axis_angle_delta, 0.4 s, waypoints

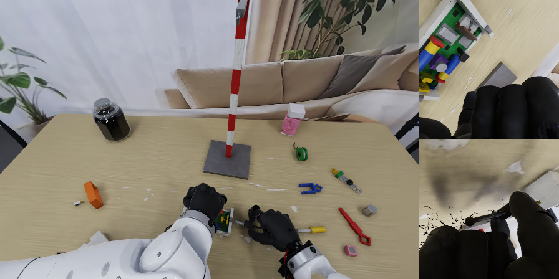R 355 -126 33, 20 84 -51, -98 21 -3, 18, tips 13 -135 200, 20 -152 189, -4 -128 129, 4 -129 100, 23 -132 101. L 374 16 92, 7 14 -99, 96 -27 4, 85, tips -56 101 198, -39 216 196, -21 139 96, -6 135 87, 10 128 81. Camera 161 -12 621, 68 1 -74, 0 -100 -1

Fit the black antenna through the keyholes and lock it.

right rotation: 0.65 -0.57 0.50 0.1; gripper: 0.0; thumb: 0.0 0.0 0.0; index: 0.0 0.0 0.0
left position: 1.6 2.5 -6.1; rotation: 0.90 0.11 0.42 7.6; gripper: 8.8; thumb: 0.0 0.0 0.0; index: 0.0 0.0 0.0
